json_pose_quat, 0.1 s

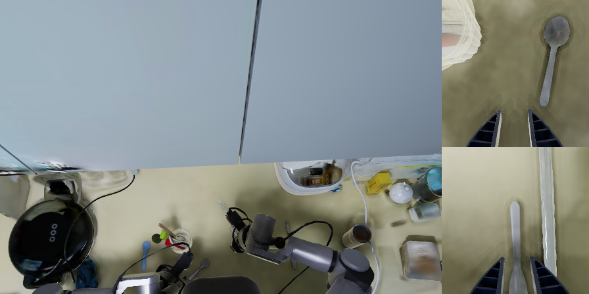R 331 -122 30, 21 14 -97, 55 -84 0, 24. L 216 110 33, 28 -23 -93, -64 -77 0, 26. Camera 70 -25 1315, 46 -3 -89, -6 -100 0
{"right": {"position": [0.331, -0.122, 0.030], "rotation": [0.038, -0.950, -0.285, -0.123], "gripper": 0.024}, "left": {"position": [0.216, 0.110, 0.033], "rotation": [0.061, 0.924, -0.334, 0.175], "gripper": 0.026}}

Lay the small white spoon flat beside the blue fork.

{"right": {"rotation": [0.038, -0.950, -0.284, -0.123]}, "left": {"position": [0.220, 0.089, 0.031], "rotation": [0.064, 0.914, -0.363, 0.171]}}
